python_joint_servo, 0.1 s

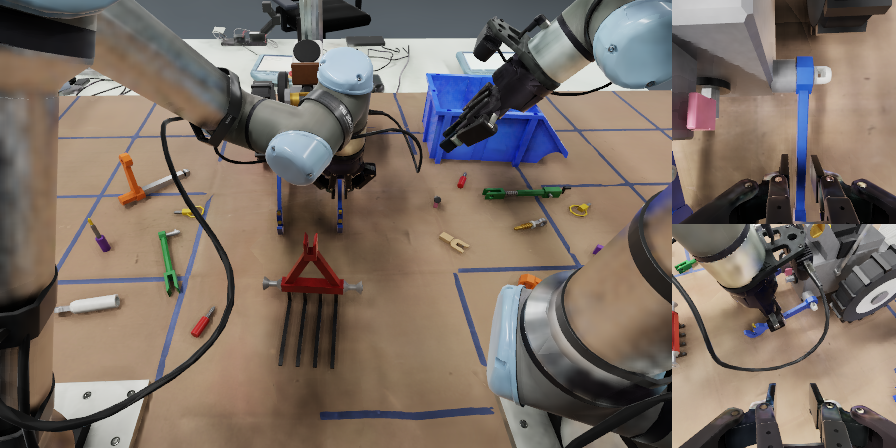R joints 70 -104 131 -119 -55 -88, 432 -227 207, 22 54 -81, 93 -37 1, 33. L joints -122 -119 -109 -27 100 -30, 489 -47 48, 32 0 -95, -2 -100 0, 21. Camera -127 -1 562, 71 -5 -70, -5 -100 1
right.servo_j([1.216, -1.823, 2.292, -2.082, -0.959, -1.530])
right.gripper.move(0.033)
left.servo_j([-2.138, -2.080, -1.896, -0.466, 1.743, -0.515])
left.gripper.move(0.021)

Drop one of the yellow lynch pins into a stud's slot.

left.servo_j([-2.141, -2.082, -1.891, -0.471, 1.749, -0.517])
left.gripper.move(0.020)
